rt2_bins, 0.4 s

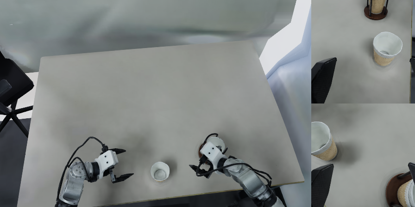R 306 -143 154, 51 57 -64, 74 -67 -1, 81. L 300 112 187, 23 -84 -49, -96 -27 1, 81. Camera 71 17 1042, 47 -3 -88, -9 -100 -2

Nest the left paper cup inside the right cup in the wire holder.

0 114 163 117 128 128 163 1 128 128 128 128 128 128 0
